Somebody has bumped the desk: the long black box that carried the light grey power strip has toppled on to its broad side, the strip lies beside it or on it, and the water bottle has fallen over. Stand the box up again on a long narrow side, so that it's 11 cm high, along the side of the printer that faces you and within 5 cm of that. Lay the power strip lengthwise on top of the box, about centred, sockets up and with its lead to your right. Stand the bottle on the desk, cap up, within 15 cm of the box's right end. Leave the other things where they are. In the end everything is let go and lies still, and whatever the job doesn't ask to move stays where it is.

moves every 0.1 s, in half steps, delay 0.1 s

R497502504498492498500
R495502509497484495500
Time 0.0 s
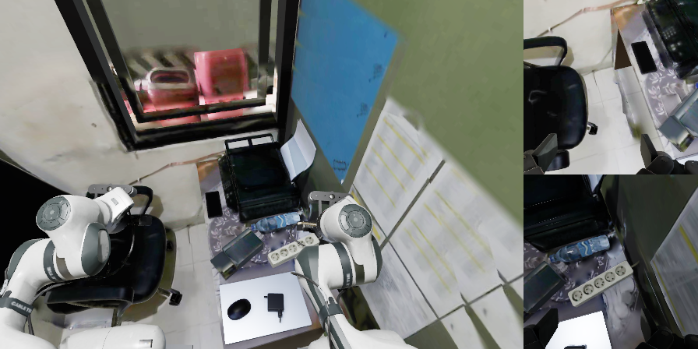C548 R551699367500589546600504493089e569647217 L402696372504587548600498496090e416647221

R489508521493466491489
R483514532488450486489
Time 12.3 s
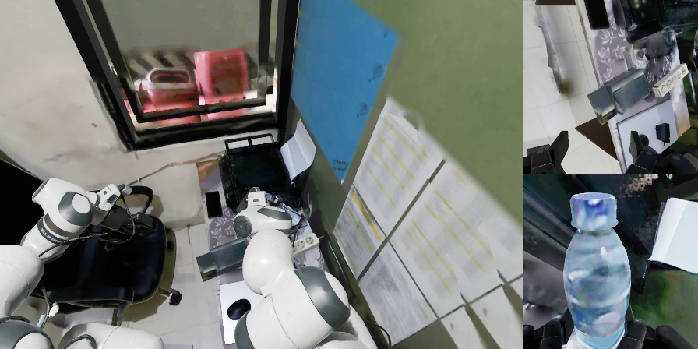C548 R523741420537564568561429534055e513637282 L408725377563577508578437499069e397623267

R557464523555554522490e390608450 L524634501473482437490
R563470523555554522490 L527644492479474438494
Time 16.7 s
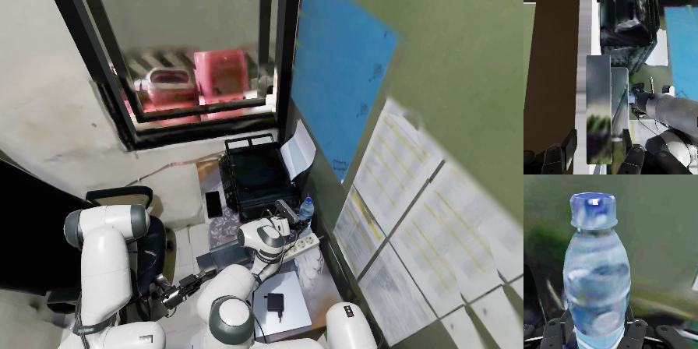C548 R556762421578536550555498416062e483688285 L448789365581497558498400497043e393677358

R493504495504502503513 L502496502493504503460
R478496487 L502488502489504506468
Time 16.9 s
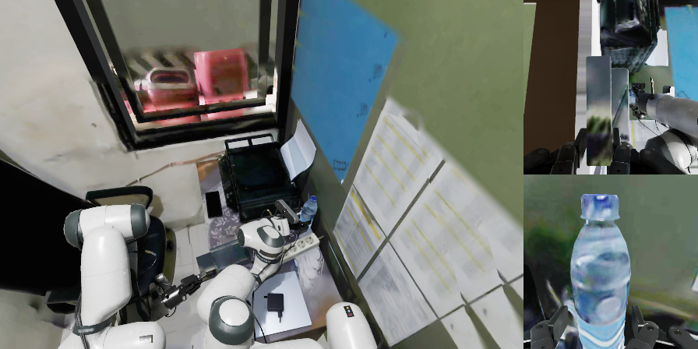C548 R556762421579536550555498416074e483688285 L448789365581497558499400497030e393677358

R465492477 L504478503485504508474
R447484464503502505500 L505458507471504508474
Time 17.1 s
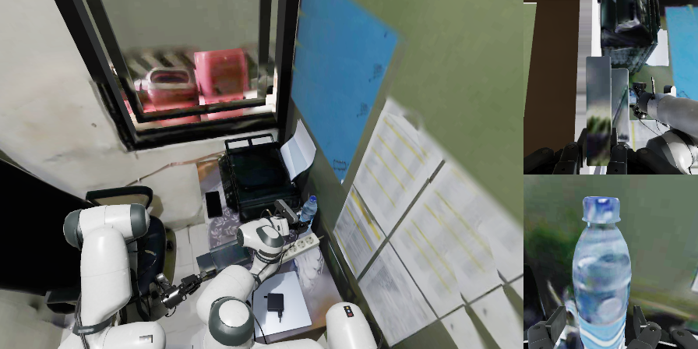C548 R555761421579535550555498416075e483688283 L448789365582499558499400499027e393675357

R435480450501502508500 L507440509459502506474
R435482436497502524500 L512426516445502500490
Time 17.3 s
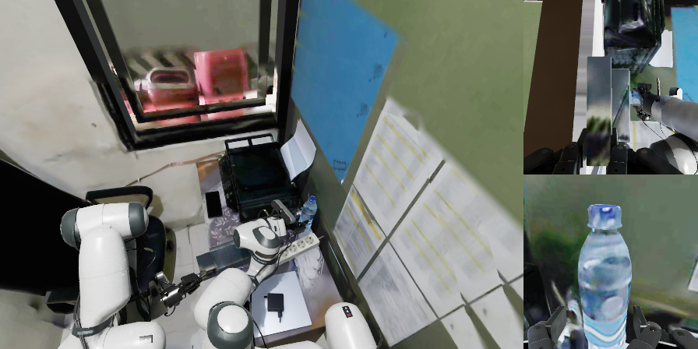C548 R552759420579534551555498416075e483687280 L448787366582502558500400504027e394671356

R440488425490504539500 L515414522436502495490
R467510410477506557506 L518414529431502488490
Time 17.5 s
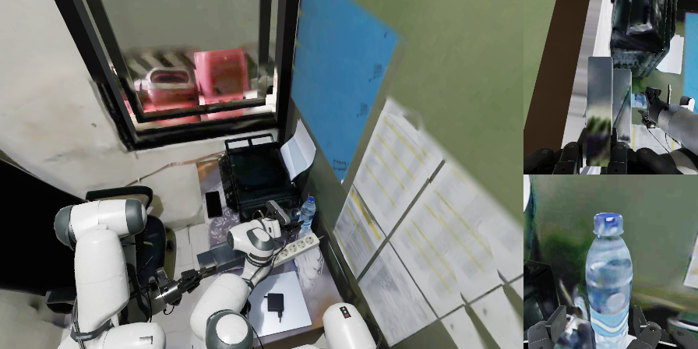C548 R545755416577537552556502417075e484683275 L449783368582510556498402521027e397658350

R486534399468506570506 L521416535430500482490
R499568393456508579507 L528422543430500478490
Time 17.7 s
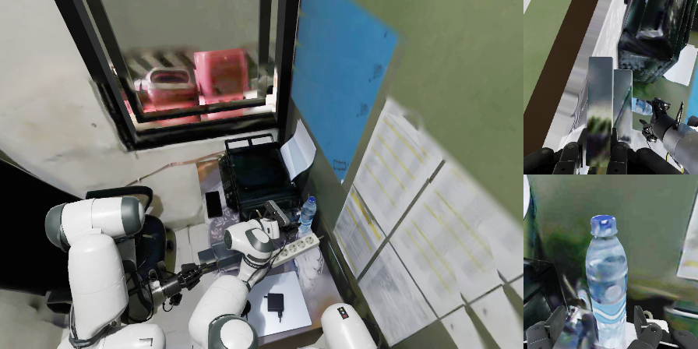C548 R543754411574546549554505416081e487673273 L450779371583517553495408538027e401648343

R499594393451508584500 L533428549431500476490
R489612397447508583500 L542436559431500474490
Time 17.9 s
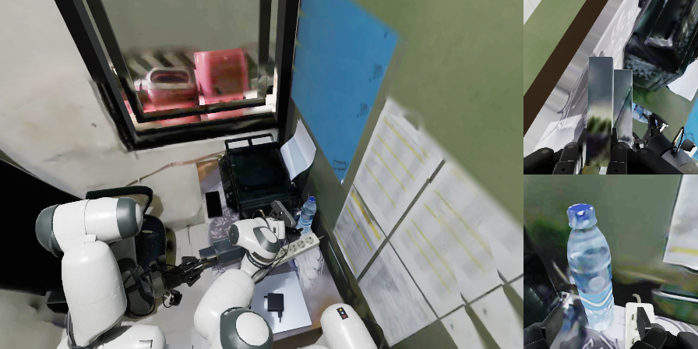C548 R546758405567561542550504414084e493661275 L451775374584521550489416554027e404641337

R475616405448510581500 L547442567431502472490
R462598426457508571500 L555450581433504472490
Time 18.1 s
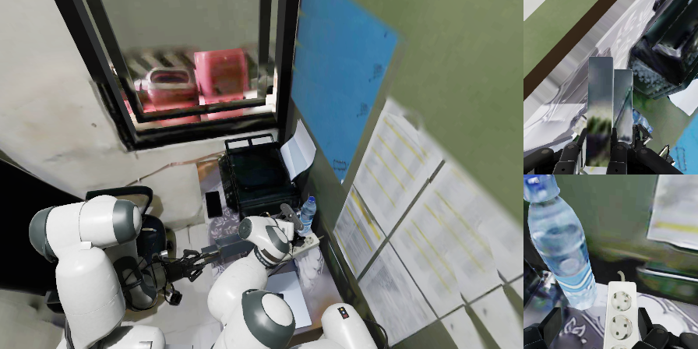C548 R548765398558575531547501412084e502649282 L454772379585524546484428568027e406637333

R452578444467506560500 L562458588435506472490
R450548466481502544500 L572468591439510475490
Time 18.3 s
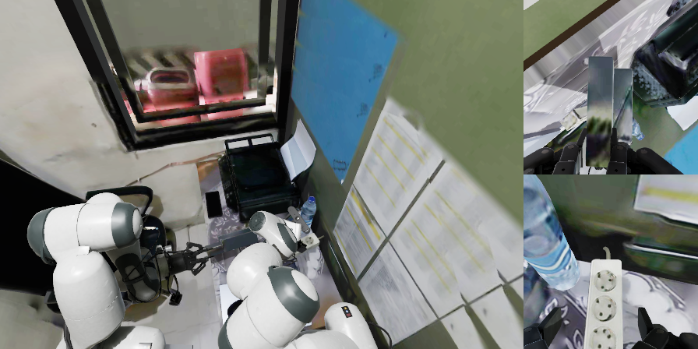C548 R548770395550583523544498410084e508642287 L456770383587525543480439576027e407636331

R455530477492500529500 L580474590443512477490
R464518487497500518500 L589484586449512478490
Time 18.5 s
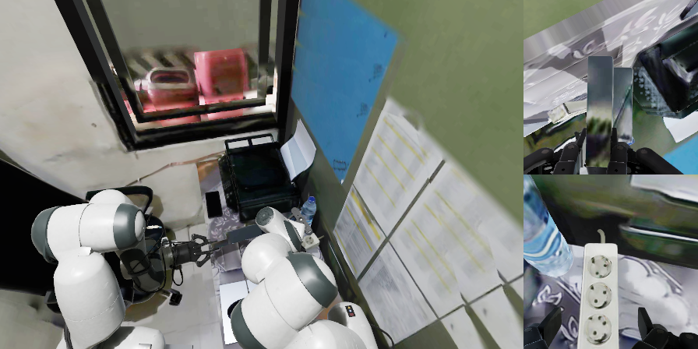C548 R546773392542589518543498410084e515637292 L462767392589526538476456587027e410636331

R469514489500498512500 L595494583452510481490
R477514491501498510500 L598506573458510482490
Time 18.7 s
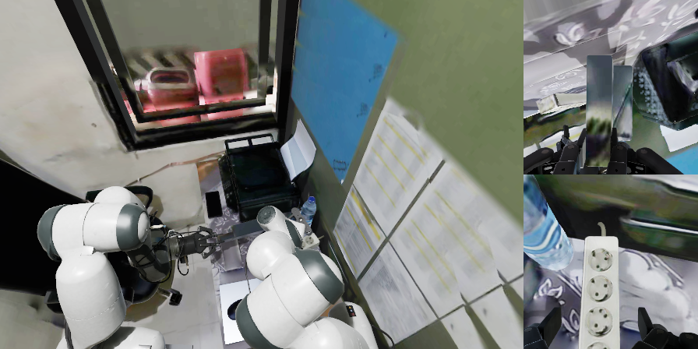C548 R544773392540590517543498410084e516636293 L469766398591525533475469592027e412637333

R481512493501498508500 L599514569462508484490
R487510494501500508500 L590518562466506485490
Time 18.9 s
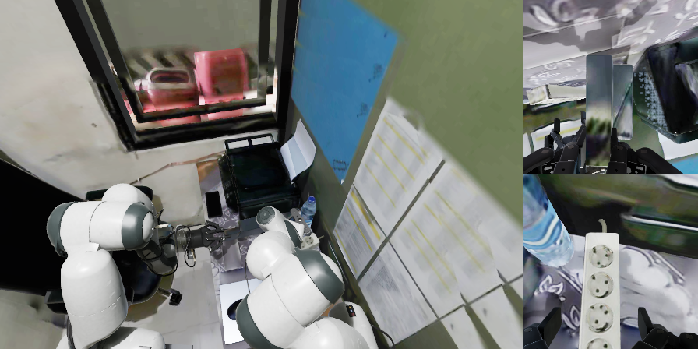C548 R543774392539590518544499410084e517636293 L476765403593523529476479595026e414639336

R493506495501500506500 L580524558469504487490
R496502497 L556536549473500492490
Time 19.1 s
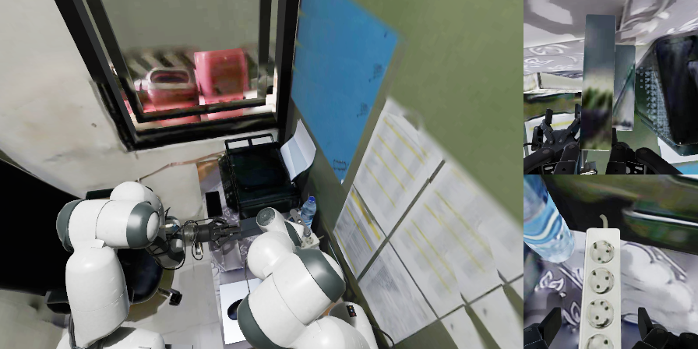C548 R542775391538591518544499410084e518636293 L483764407594520526476487596026e416642338

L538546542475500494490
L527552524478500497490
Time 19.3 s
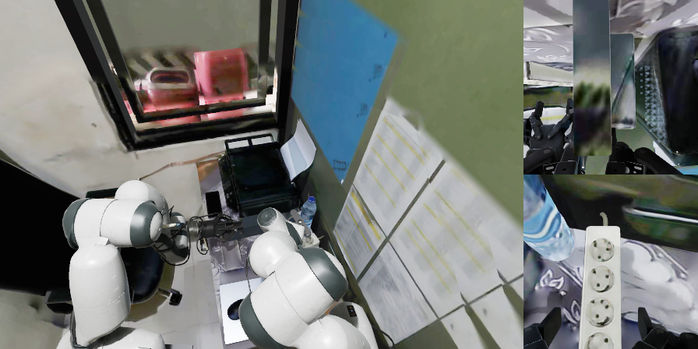C548 R542775391537591518544500410084e518635294 L486763410595519526475492597021e416643339

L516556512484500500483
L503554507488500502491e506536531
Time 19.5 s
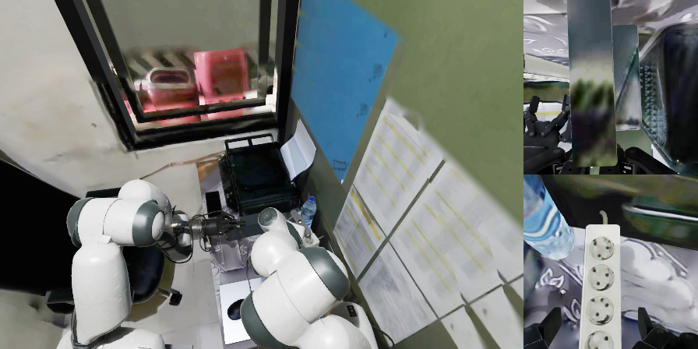C548 R542775391536592518544500410084e519635294 L488763411595517524476496597007e417644341

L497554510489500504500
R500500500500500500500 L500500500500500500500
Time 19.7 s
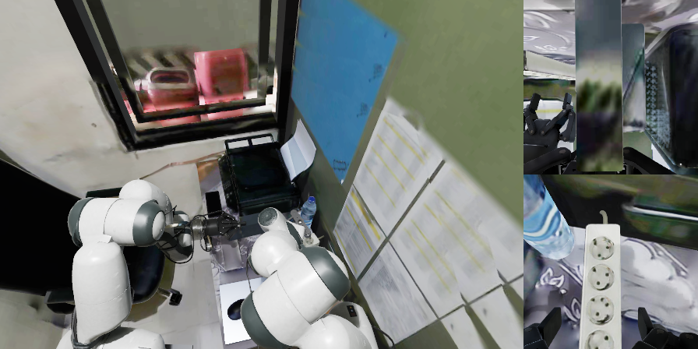C548 R542775391536592518544500410084e519635294 L489763411596516524476499597000e417645341

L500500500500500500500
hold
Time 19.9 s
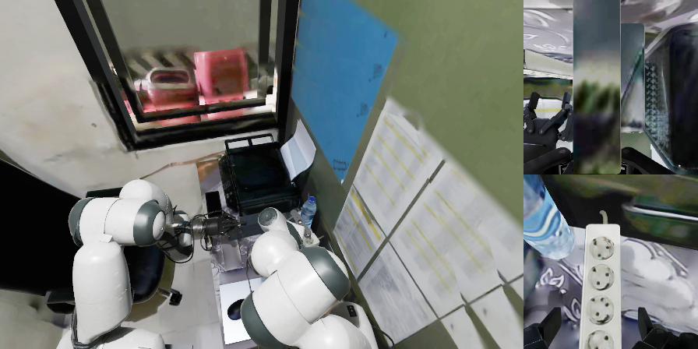C548 R542775391536592518544500410084e519635294 L489763411596516524476499597000e417645341

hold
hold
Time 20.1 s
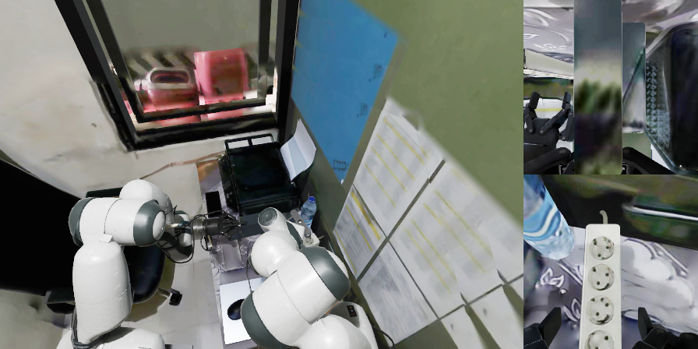C548 R542775391536592518544500410084e519635294 L489762411596516524476499597000e417645341

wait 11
L498496498
L496490497
L479480495
L463470493499500504500
L428468483497500510500
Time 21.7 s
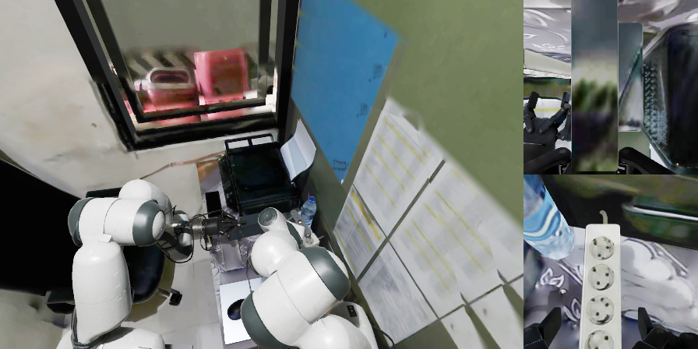C548 R542775391536592518544500410084e519635294 L488762412596516525475499597000e416645341

L399470475496502516500
L377484470493502521500
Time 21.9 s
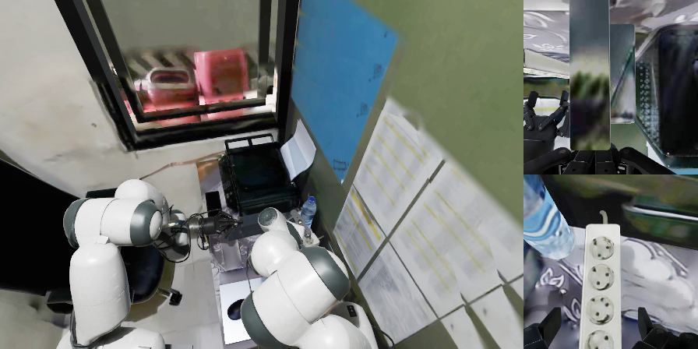C548 R542775391536592518544500410084e519635294 L482761412595519525475498597000e414642339

L367498467490502525500
L386530467488502529500
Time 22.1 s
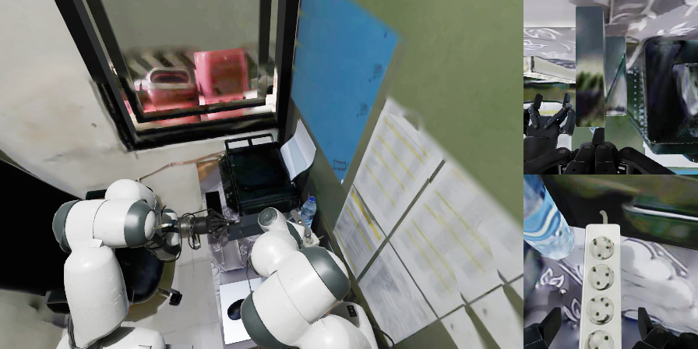C548 R542775391536592518544500410084e519635294 L471761411594525525475498597000e412640336

L407558470487502532500
L453582479487502531500
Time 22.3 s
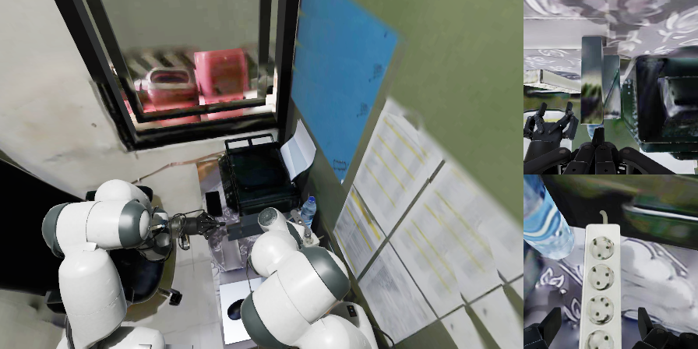C548 R542775391536592518544500410084e519635294 L462764409591533525474498597000e410638334

L488598486488504527500
L521590493491504517500
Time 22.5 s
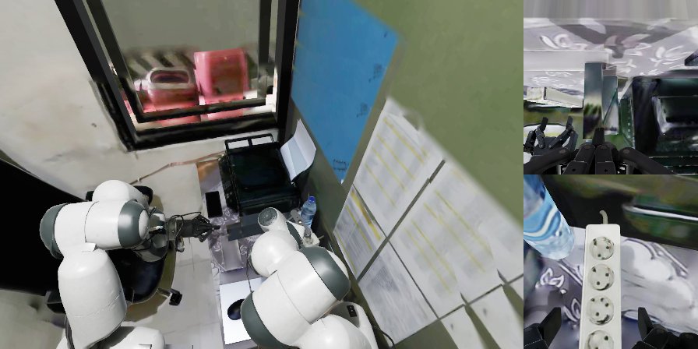C548 R542775391536592518544500410084e519635294 L459770408588540525473498596000e411639335

L540582502493506509500
L551560513497504506500
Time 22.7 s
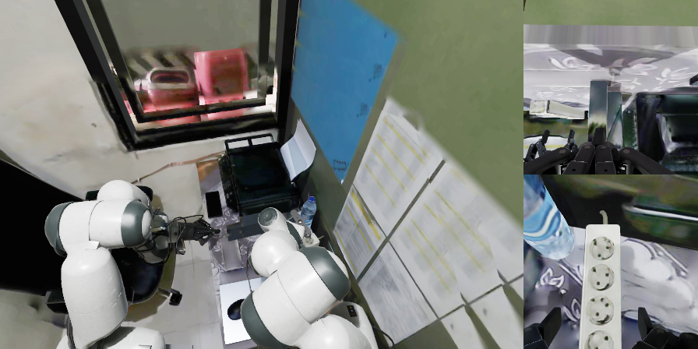C548 R542775391536592518544500410084e519635294 L461775406587543523474500597000e412641337

L553542524
L553526526
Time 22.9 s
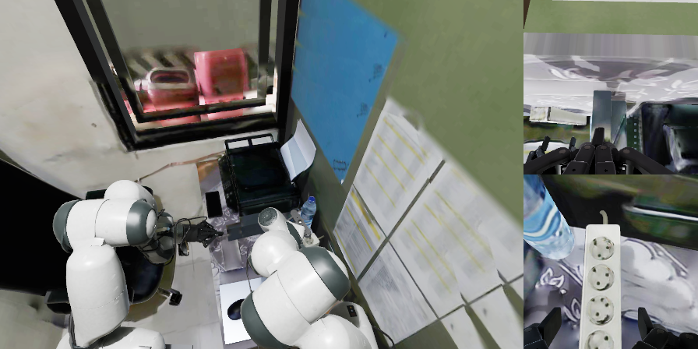C548 R542775391536592518544500410084e519635294 L465779407587544522475501597000e413642339

L555516526
L553512524
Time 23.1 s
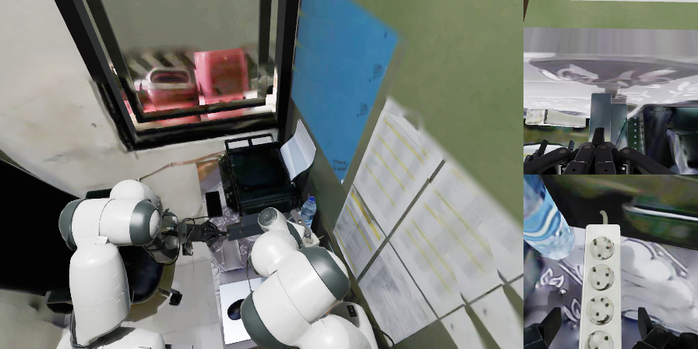C548 R542775391536592518544500410084e519635294 L467779408587544522475501597000e415643340

L559510525
L563508523
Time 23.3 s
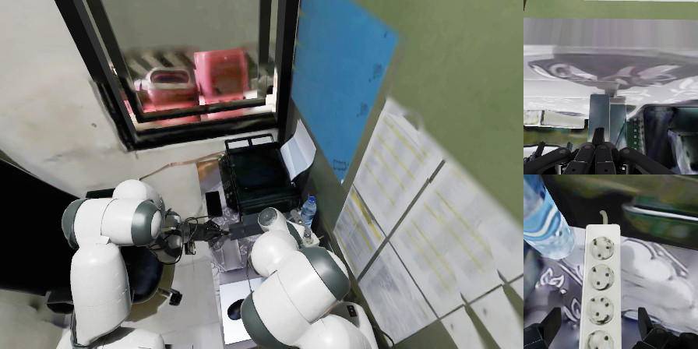C548 R542775391536592518544500410084e519635294 L470779409587544523475500597000e416644340

L565508524
L558510521
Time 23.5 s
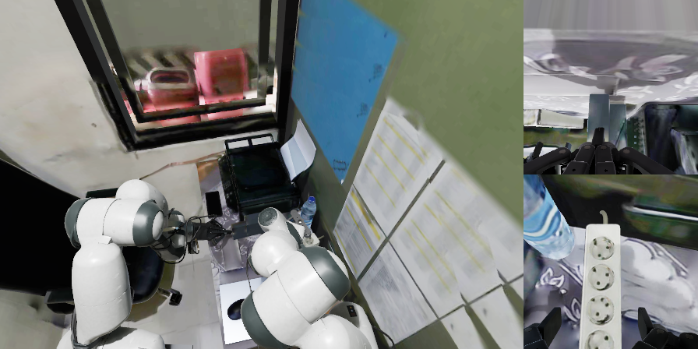C548 R542775391536592518544500410084e519635294 L474779410587544523475500597000e417644340

L550510519
L536510517
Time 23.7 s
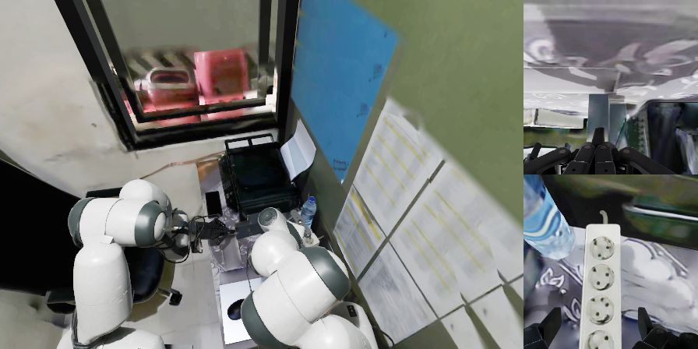C548 R542775391536592518544500410084e519635294 L477779410587544522475499597000e418644340

L526508516
L520508513
